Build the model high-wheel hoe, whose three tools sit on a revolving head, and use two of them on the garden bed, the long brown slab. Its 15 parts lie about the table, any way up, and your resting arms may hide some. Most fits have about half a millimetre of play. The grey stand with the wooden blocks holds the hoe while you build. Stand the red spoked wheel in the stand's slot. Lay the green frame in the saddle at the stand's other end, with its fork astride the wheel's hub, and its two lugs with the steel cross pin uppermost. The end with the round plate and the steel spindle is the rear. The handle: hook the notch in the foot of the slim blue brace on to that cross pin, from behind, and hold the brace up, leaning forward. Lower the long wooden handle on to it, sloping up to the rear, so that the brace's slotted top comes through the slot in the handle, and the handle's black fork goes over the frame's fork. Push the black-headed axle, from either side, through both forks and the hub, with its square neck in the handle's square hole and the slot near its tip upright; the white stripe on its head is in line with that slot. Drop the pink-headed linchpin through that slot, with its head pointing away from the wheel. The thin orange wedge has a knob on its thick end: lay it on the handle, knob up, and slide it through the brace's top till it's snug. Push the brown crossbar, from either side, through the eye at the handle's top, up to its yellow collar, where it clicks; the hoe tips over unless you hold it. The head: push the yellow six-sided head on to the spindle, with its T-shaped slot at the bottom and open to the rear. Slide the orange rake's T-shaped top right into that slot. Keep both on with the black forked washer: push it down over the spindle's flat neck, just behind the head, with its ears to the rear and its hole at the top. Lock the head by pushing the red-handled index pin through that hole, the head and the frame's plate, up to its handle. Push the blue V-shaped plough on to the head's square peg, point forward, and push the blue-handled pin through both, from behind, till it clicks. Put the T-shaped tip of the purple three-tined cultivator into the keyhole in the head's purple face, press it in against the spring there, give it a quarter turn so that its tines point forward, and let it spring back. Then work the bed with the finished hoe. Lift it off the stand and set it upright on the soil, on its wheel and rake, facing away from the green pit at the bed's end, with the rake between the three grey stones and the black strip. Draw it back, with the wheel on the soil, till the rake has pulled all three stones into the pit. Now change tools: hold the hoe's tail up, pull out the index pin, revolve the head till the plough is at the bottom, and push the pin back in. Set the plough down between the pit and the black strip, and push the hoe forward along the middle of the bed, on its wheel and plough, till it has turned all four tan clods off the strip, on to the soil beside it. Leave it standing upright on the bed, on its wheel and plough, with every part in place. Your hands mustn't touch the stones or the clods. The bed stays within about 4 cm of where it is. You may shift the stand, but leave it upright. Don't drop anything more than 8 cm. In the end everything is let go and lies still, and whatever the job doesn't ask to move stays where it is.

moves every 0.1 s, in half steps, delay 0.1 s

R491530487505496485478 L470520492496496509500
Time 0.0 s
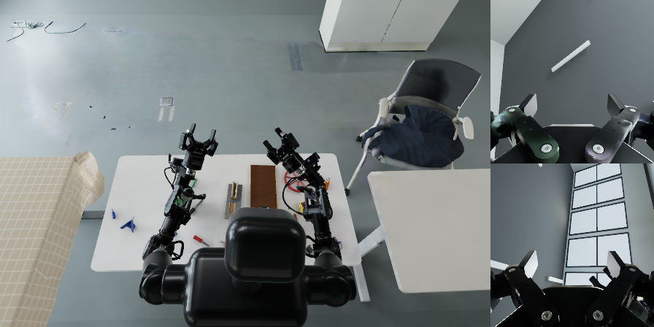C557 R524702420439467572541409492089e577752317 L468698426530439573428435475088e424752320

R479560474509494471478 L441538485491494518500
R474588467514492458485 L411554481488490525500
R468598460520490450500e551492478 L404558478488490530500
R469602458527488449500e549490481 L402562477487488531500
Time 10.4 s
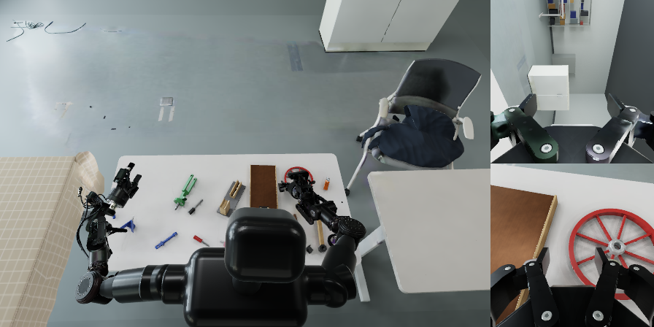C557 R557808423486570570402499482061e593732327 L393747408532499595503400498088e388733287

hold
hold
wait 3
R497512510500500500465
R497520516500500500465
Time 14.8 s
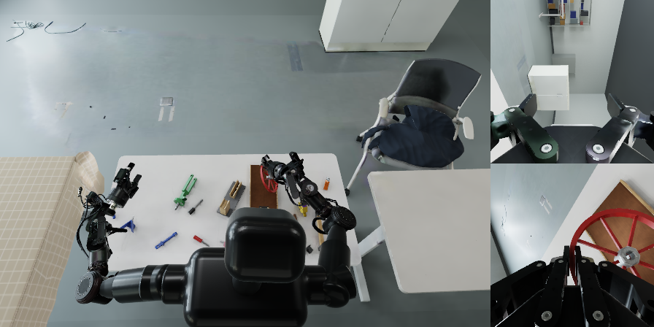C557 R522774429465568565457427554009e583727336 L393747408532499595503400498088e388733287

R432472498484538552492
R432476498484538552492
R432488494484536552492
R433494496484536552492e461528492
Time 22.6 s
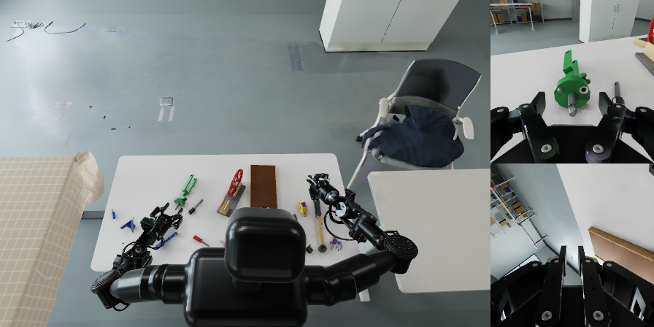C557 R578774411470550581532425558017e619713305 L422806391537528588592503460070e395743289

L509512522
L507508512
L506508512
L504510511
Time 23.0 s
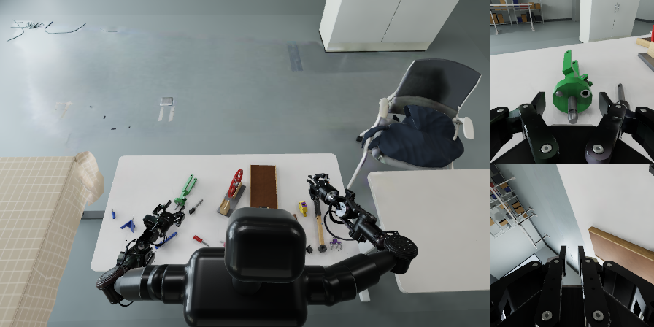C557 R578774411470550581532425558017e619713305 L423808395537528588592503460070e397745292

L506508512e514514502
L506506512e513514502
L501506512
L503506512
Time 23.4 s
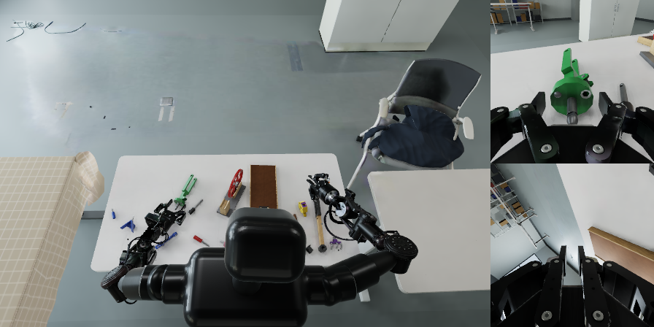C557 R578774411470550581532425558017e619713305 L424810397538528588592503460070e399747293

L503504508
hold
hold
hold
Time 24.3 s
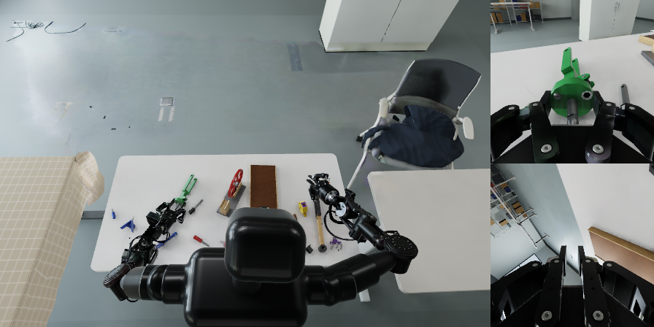C557 R578774411470550581532425558017e619713305 L425811399538529588591504460055e400748294

L497500501500498500460
L497500501500498500460
hold
hold
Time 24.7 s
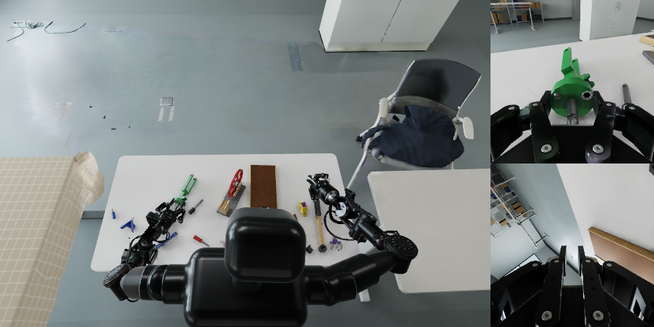C557 R578774411470550581532425558017e619713305 L425811399537529588592504460055e400748294

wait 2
L500480500
L500458500
L495452502
L493458501
L496476500
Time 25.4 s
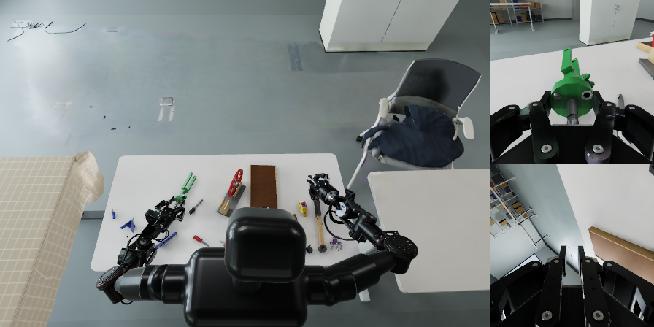C557 R578774411470550581532425558017e619713305 L425804398537529588592503460055e397745292

L495490502
L496498500
L495498502
L496498503
L496496503
L496496503
L496496503
L496496503
L496496503
L496496503
L497496501
hold
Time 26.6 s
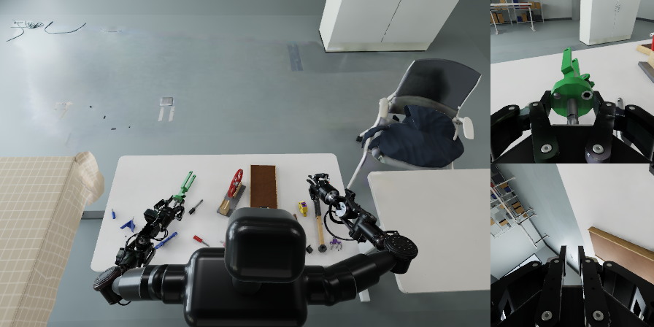C557 R578774411470550581532425558017e619713305 L425802398537529588592503460055e395743291

hold
L515484501501502494490e496496498
L548452497502506481490e489488495
L576428490503510470490e484482492
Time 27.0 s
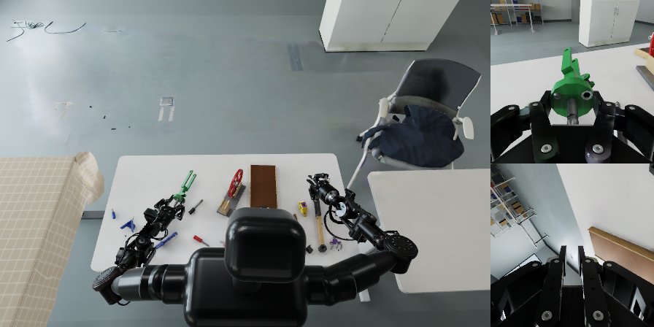C557 R578774411470550581532425558017e619713305 L427799399539527588591500460055e395743291

L567442486501508476490e487484494
L531476491498504490490e494492495
L504498495
hold
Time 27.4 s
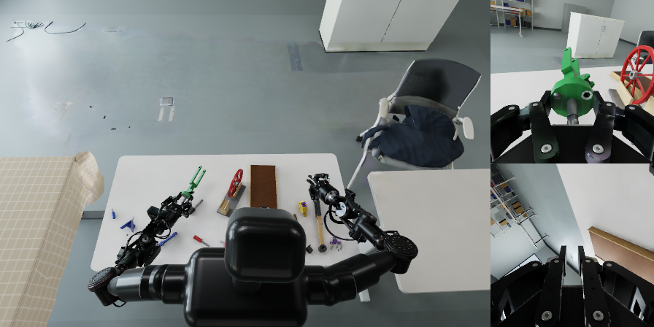C557 R578774411470550581532425558017e619713305 L438790397546521587589488456055e393740290

hold
hold
L533478500499504488490e499498506
L591436500497510465490e498492519
L604428497494514462490e496492522
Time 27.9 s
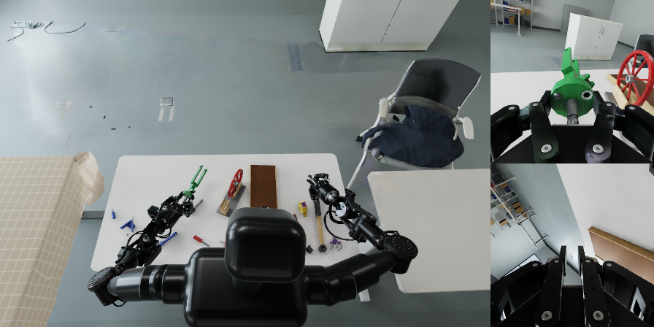C557 R578774411470550581532425558017e619713305 L442786397548518586587481455055e392740290

L557462497498508481490e498496513
L514492498
hold
hold
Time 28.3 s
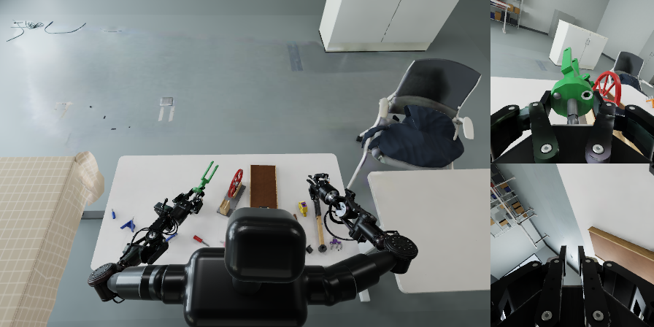C557 R578774411470550581532425558017e619713305 L453779397554513583582469452055e392739293

hold
L528484489495504487490e496494505
L576456466486510464490e494488508
L585450457485512462490e494488508
L543474474493506481490e496494505
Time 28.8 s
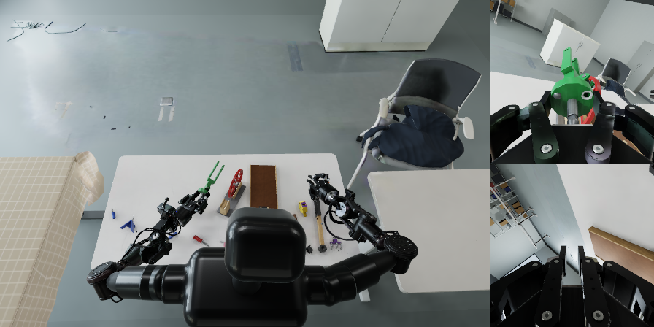C557 R578774411470550581532425558017e619713305 L462774392559509580574453451055e391738294

L507496495
hold
hold
hold
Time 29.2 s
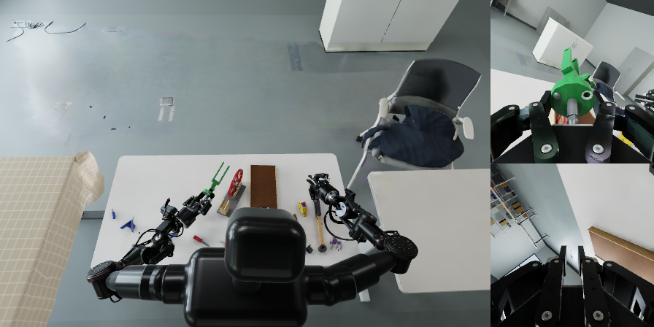C557 R578774411470550581532425558017e619713305 L466772390560507579571449451055e391737294

L508498497495500493490e501500503
L528496487483498476490e502502505
L552496472470498461490e505504507
L564498460461498457490e505506507
L562502459461500461490e505506507
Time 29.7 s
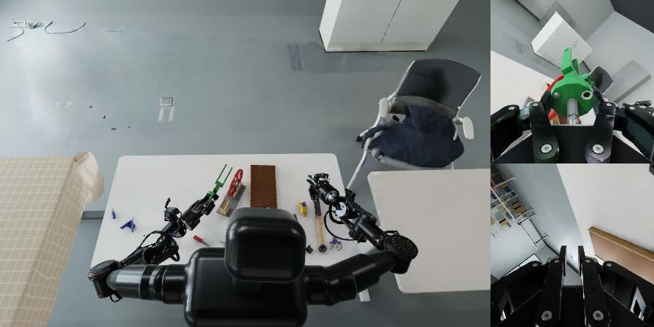C557 R578774411470550581532425558017e619713305 L472772386560509580559428463055e391738295

L543500470473502474490e504504506
L520498487490500489490e503502504
L506498496
L504500497
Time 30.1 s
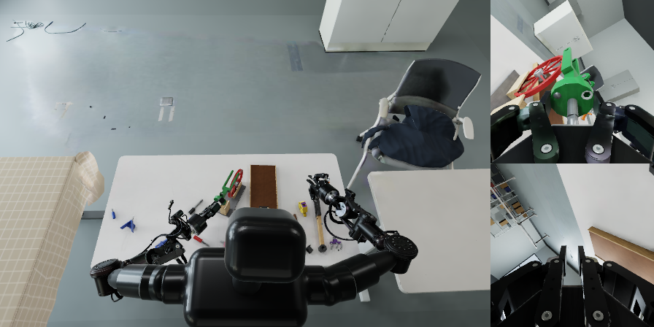C557 R578774411470550581532425558017e619713305 L479773381561512578547415476055e392738296

L503500499
L504498500
L504498500
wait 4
L501524498
L501542498
L499538497
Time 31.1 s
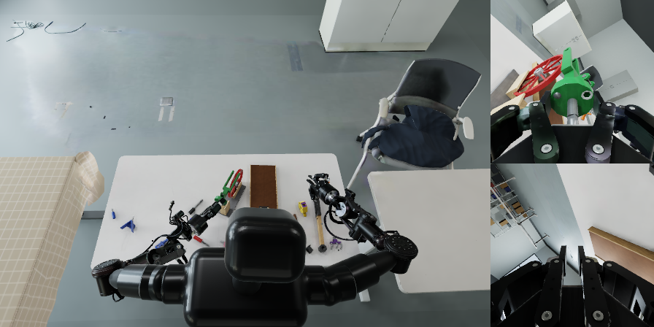C557 R578774411470550581532425558017e619713305 L480775382561511578547415475055e393740296

L501528498
L500528500
L498530499
L501524498
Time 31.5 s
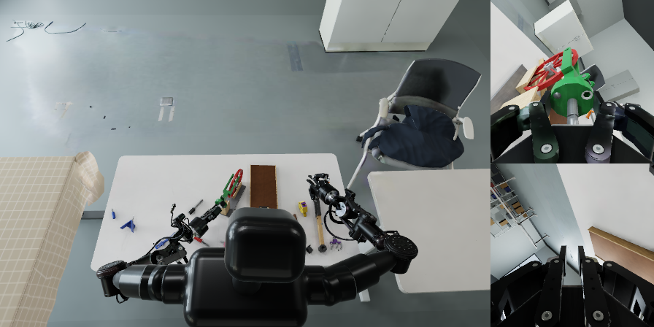C557 R578774411470550581532425558017e619713305 L479781382561511578547415475055e395743296

L501516498
L501512498
L498514499
L501516498
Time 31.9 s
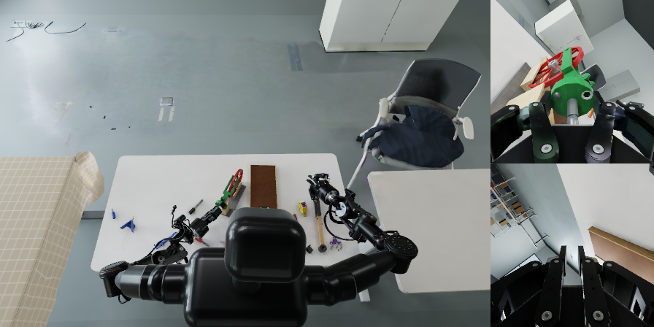C557 R578774411470550581532425558017e619713305 L479784382561511578547415475055e397744296

L501516498
L501516498
L498510499
L499504497
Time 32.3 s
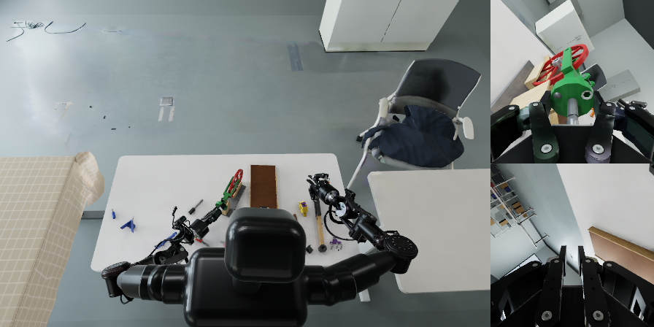C557 R578774411470550581532425558017e619713305 L480787382561511578547415476055e398745296

hold
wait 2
L499506497
L497510496501502498490
L497512496
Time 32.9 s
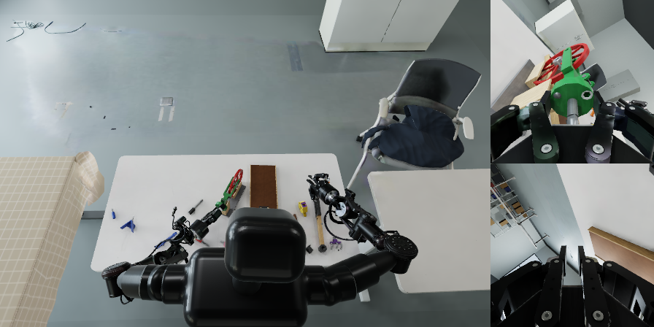C557 R578774411470550581532425558017e619713305 L479788381562511578547415475055e398746296

L496514498499500497490
L499514497
L498516499
L500514500
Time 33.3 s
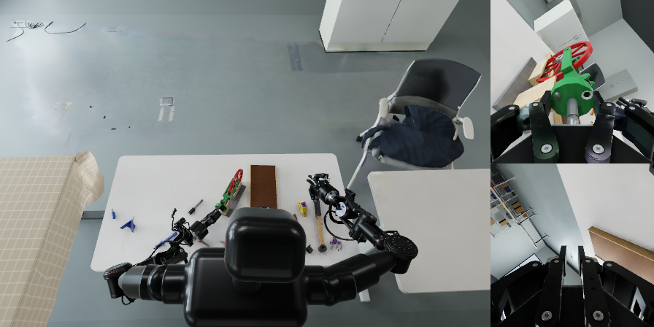C557 R578774411470550581532425558017e619713305 L479790381562510578545415475055e399747295

L500514500
L503510504
L504506506
L503508504
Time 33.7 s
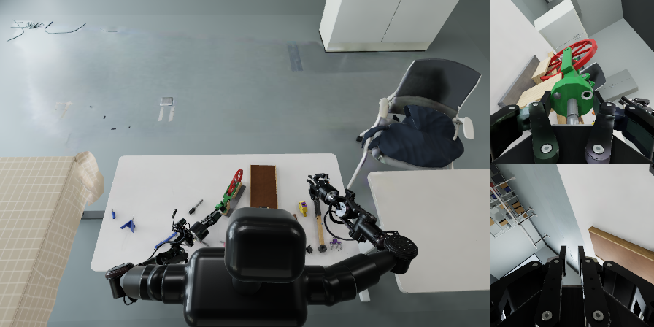C557 R578774411470550581532425558017e619713305 L479792381562510578545415475055e400748296

L499512502
L500510500
L500510500
L500512500
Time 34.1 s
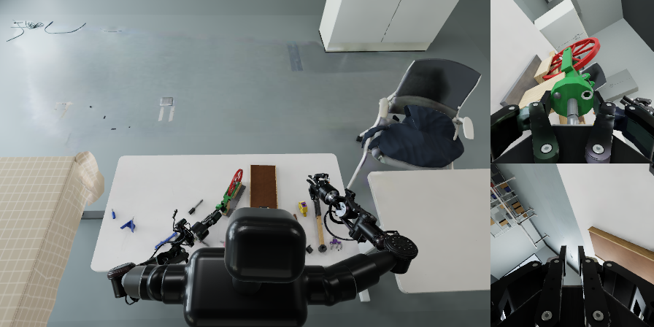C557 R578774411470550581532425558017e619713305 L479794381562510578545415475055e401749296

L500508500
hold
hold
hold
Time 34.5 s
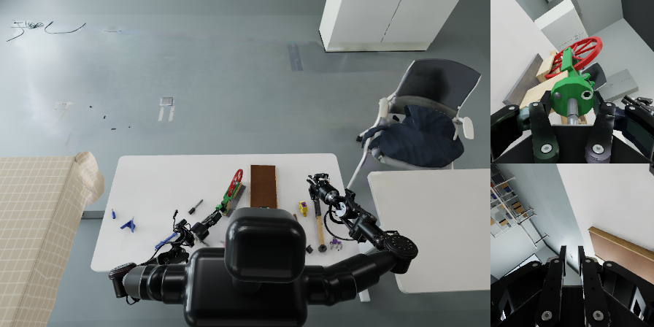C557 R578774411470550581532425558017e619713305 L479795381562510578545415475055e402749296

hold
L500502500500500500514
L500502500500500500509
L500500500500500500506
hold
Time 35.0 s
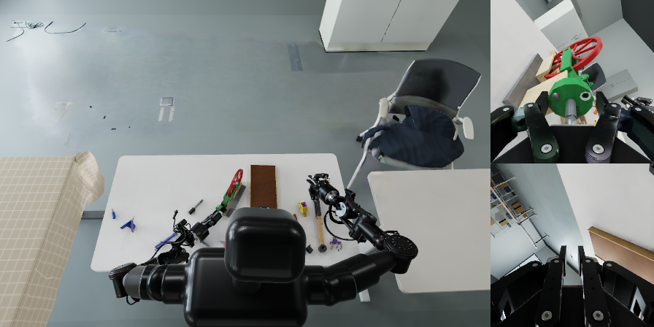C557 R578774411470550581532425558017e619713305 L479795381562510578545414475063e402749296

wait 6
L484498479
L465494457
L447502450496508513500
L439506455493518528500
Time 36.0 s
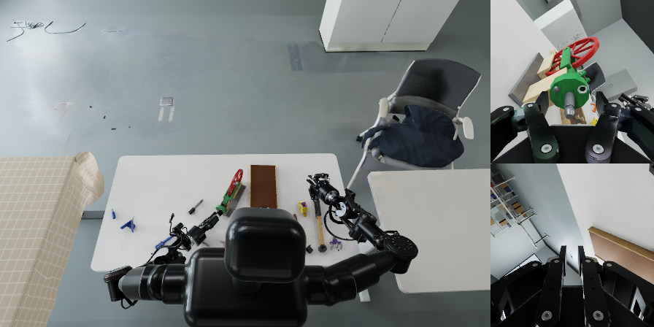C557 R578774411470550581532425558017e619713305 L475795376563511577546415475063e398745293

L435510469491528542500
L437514478488536552500
L434510486491538556500
L433510487492536554500
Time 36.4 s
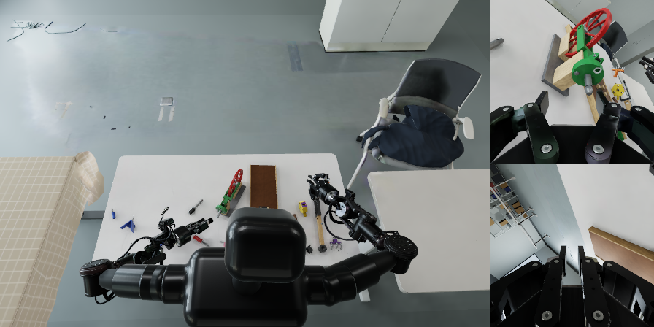C557 R578774411470550581532425558017e619713305 L463798368571538560564430469063e387729295

L435510488490536553500
L435508488489536555500
L435506491492536554500
L436508489492538554500
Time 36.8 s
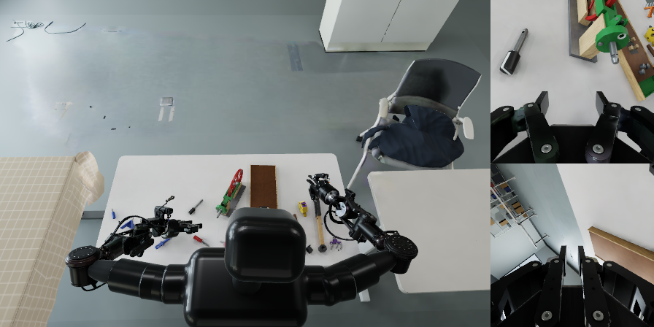C557 R578774411470550581532425558017e619713305 L449802364562570536577455454063e383714301

L436508489490538553500
L440506491491536551500
L443506490490536548500
L448508488490536548500
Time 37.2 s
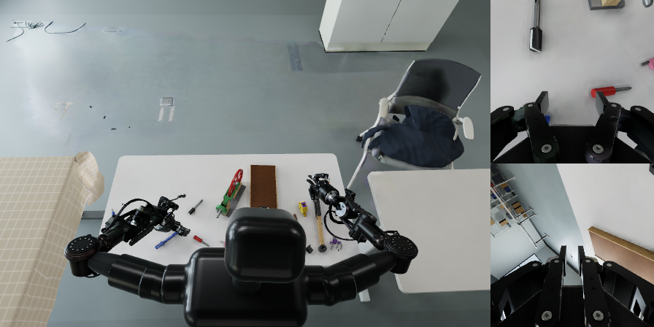C557 R578774411470550581532425558017e619713305 L434804360536592514574481435063e384709307

L457506493492530540500
L470504494493524532500
L476504495495518524500
L485504495496516518500e516480532
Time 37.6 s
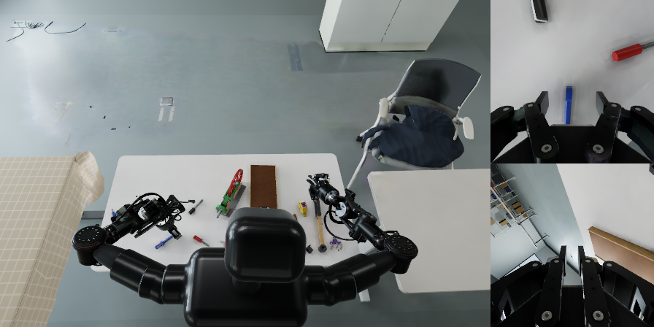C557 R578774411470550581532425558017e619713305 L424806358510599503563497422063e387709314

L493502497497508510500e511480523
L497496505
L501498503
hold
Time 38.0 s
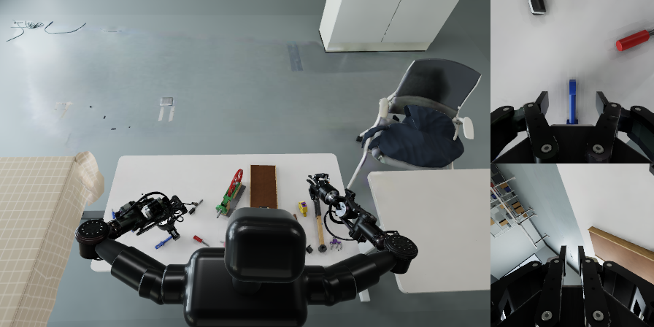C557 R578774411470550581532425558017e619713305 L422806357504600502559499419063e388706317

hold
L503514499498500499463
L503528499498500499463
L501532498500500500476
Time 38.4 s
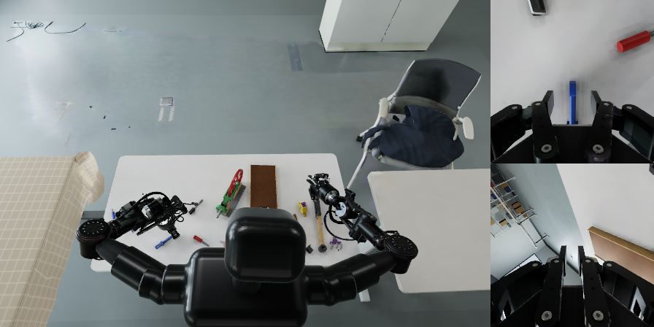C557 R578774411470550581532425558017e619713305 L422807357504600502559499419041e389707318

L499528497500500500493
L499522497e511492519
L500512500e511484519
L497506505
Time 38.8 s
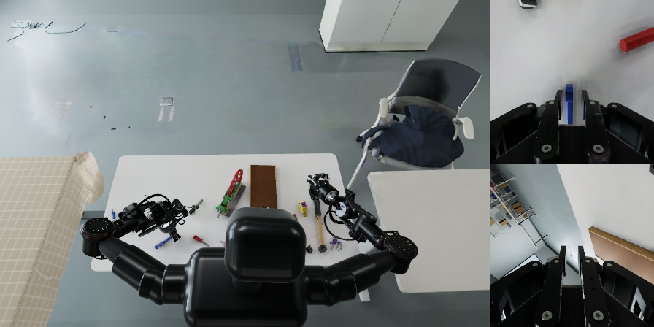C557 R578774411470550581532425558017e619713305 L422813356505600501559498419026e390708320

L500510504
L500516500
L500516500
L501514498e510494516
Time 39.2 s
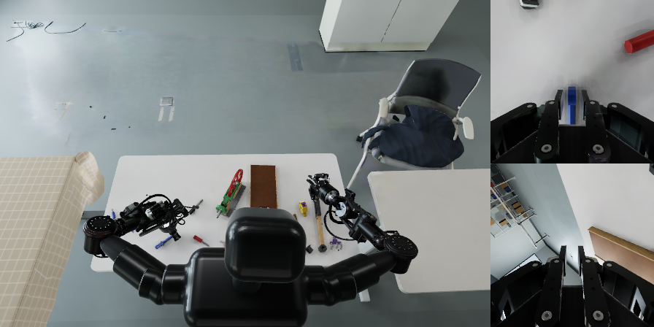C557 R578774411470550581532425558017e619713305 L422815357504600501559499419026e391708321

L500508500e509490513
L498500504
hold
hold
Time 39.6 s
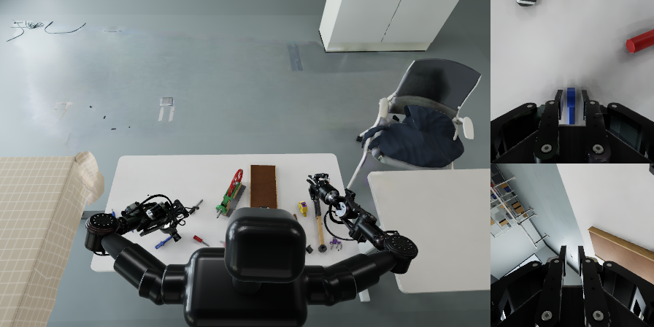C557 R578774411470550581532425558017e619713305 L422816357504600501559498419026e392707323

L499500502500500500474
L499500502500500500474
L500500500500500500487
L502500501500500500490
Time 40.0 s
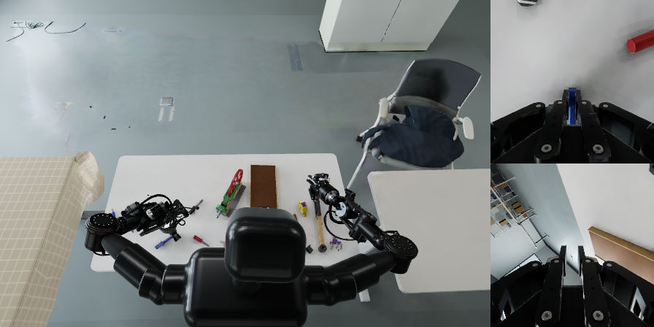C557 R578774411470550581532425558017e619713305 L422816357504600501559499419010e392707323

L502500501500500500490
L500502500500500500490
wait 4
L500472500
L500444500
L536434513494484484490
L571440519489468468490
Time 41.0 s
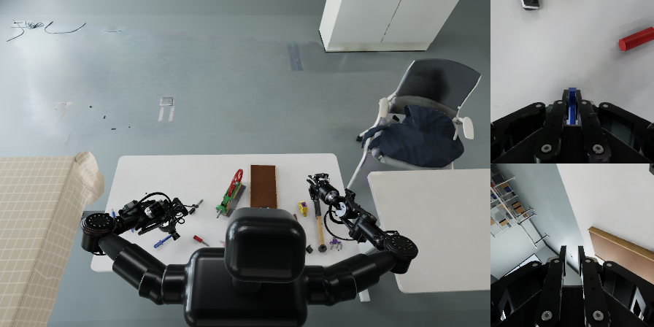C557 R578774411470550581532425558017e619712305 L424809357506600499561496421010e391704322

R481478484502488487500 L586446528486458460490e508482511
R459456469502476477500 L590452526482454458490e512486517
R438436459504466469500 L589456527481454462490
R429432450504460464500 L590458526477454460490
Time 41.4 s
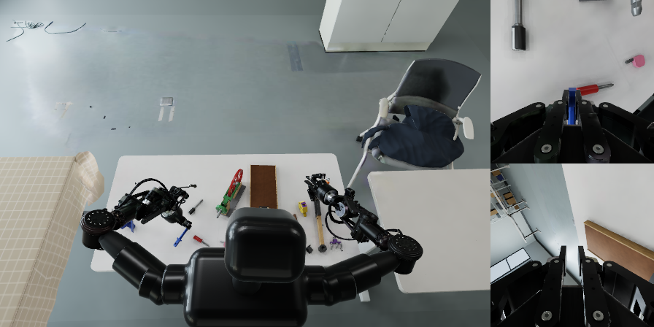C557 R572769407467553578516422560017e620708304 L443799360537593494577466445010e392701323

R421434446503458461500 L591458524474456461490
R421436446504458460500 L587460522471456464490
R418440445504454460500 L588460520468456465490e520502523
R419442443505454458500 L586460519466458464490e521500526
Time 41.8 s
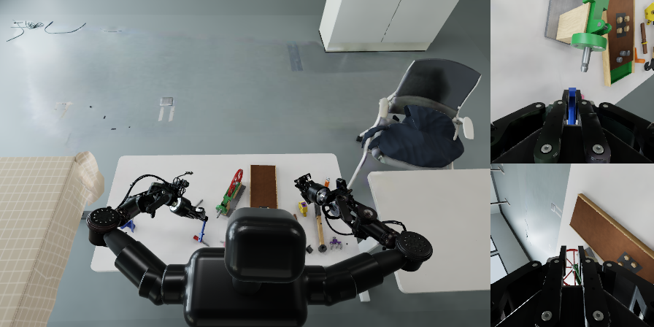C557 R555757394461563567474423558017e620698304 L464789365565576494575435483010e395704327

R415448441505454458500 L583462520464460465490
R411452441505452458500 L583464520461462466490
R412460442506450456500e441378558 L583464518459464465490
R415462441507448452500e415350552 L582464515459466465490
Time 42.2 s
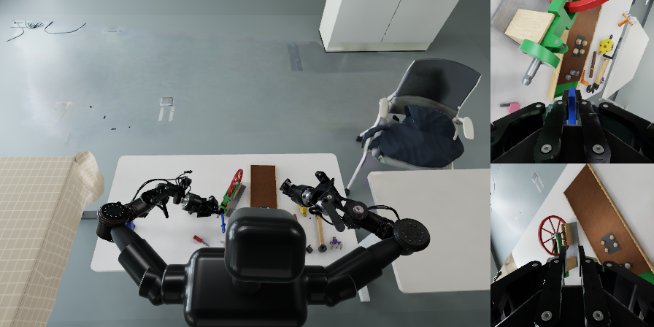C557 R538750381462574555435436542017e614688312 L483780369584554499553419525010e399706331

R415468437507446448500e388348543 L582466515457468466490
R416472439510448447500e365358530 L582466515455472465490
R426482446508454455500 L572472512460478467490
R434492453506458461500 L562476510463480471490
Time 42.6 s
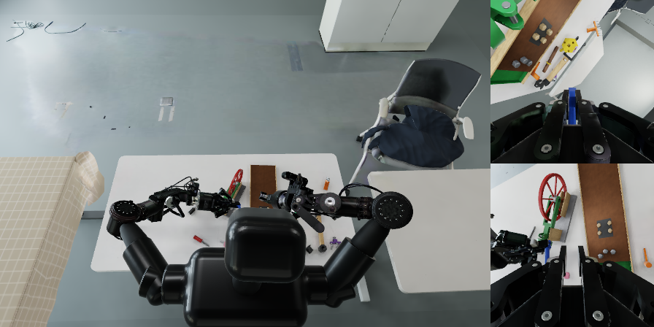C557 R520746366471585544408462510017e593662320 L500771373595531507521423560010e405711335

R451500468505470471500e396442490 L547482505473486478490
R464502478504480478500e418458485 L535488501481492484490
R483500489503490488500 L518492504489496490490e504522497
R496498498 L506496501e496514494
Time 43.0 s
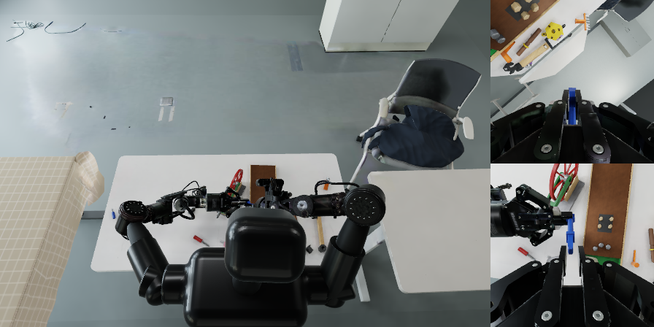C557 R511746359479589541402481491017e574651320 L509767375598518511504434575010e409716337

R500498500
hold
hold
Re483482481
Re476478475
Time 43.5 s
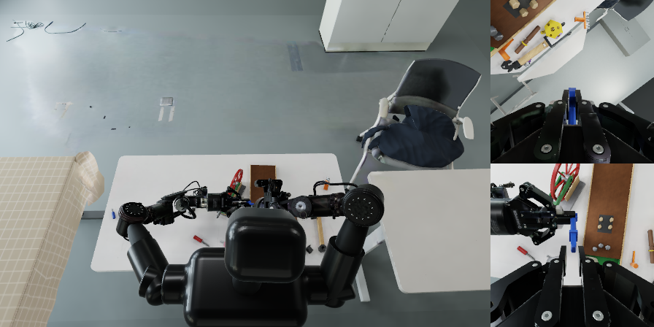C557 R510746359479589541402481490017e573650319 L510767375598517511503434575010e409718337

R503498504
hold
hold
hold
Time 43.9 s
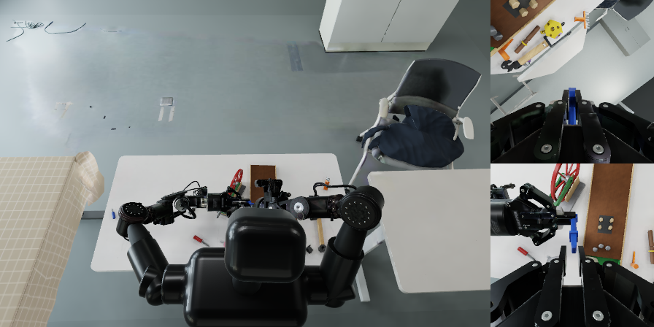C557 R511746359479588542402481490017e570647317 L510767375598517511503434575010e409718337

R498512504
R499522506499500497500
R498526508e462494500
R497522510e459490493
R501516512
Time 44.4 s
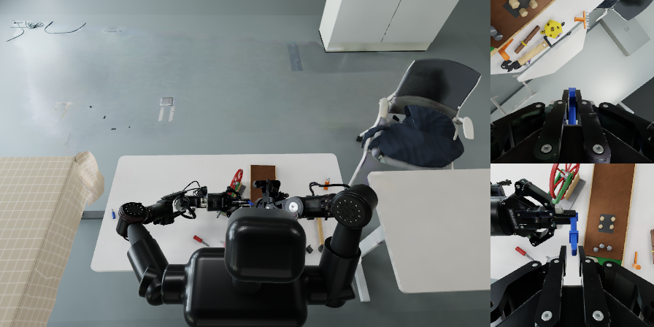C557 R510750360479589541402482490017e566648318 L510767375598517511503434575010e409718337

R500508504
R498508504
R497512505e479498498
R498514508e474498499
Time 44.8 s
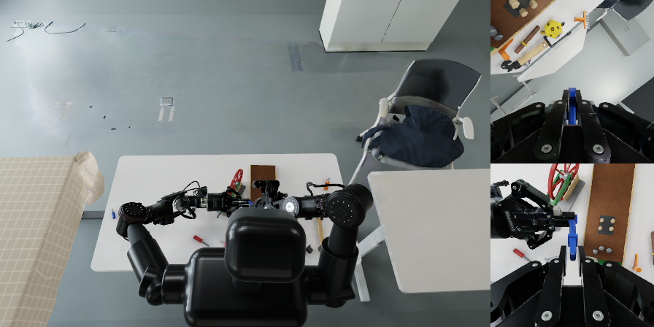C557 R509753361480589541402482490017e563647318 L510767375598517511503434575010e409718337

R500512509
R500508504
R499504502
hold
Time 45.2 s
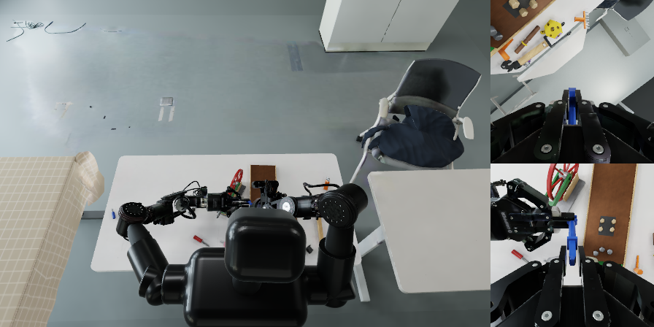C557 R509754362480589541402482490017e560647318 L510767375598517511503434575010e409718337

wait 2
R500502500500502500495
R500502500500502500495
R500500500500500500493
R500500500500500500494
